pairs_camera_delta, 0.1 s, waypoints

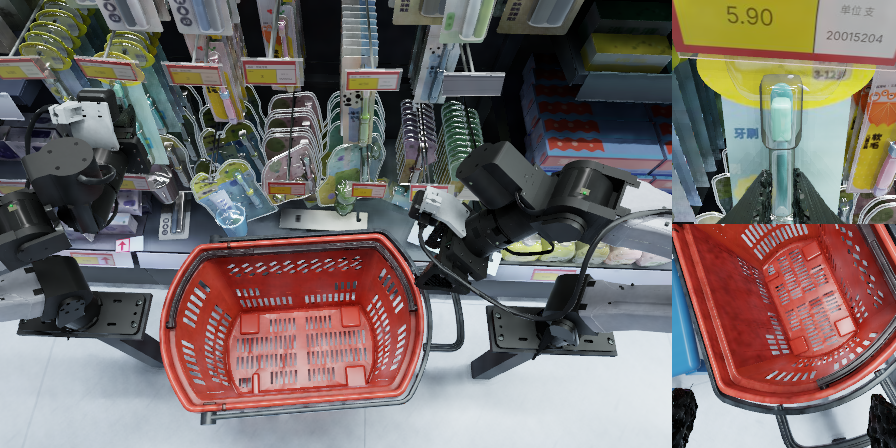R 139 58 704, -58 43 69, 32 -67 67, 82. L -316 -166 701, 3 -83 56, 100 4 0, 13. Camera 1222, 2 -44 -90

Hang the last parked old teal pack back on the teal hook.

R: position x=+0 y=+0 z=+0 rotation rx=+0.2 ry=+0.1 rz=-0.3 grip=-1 | L: position x=+1 y=-4 z=+5 rotation rx=-0.9 ry=-1.3 rz=-0.4 grip=-13
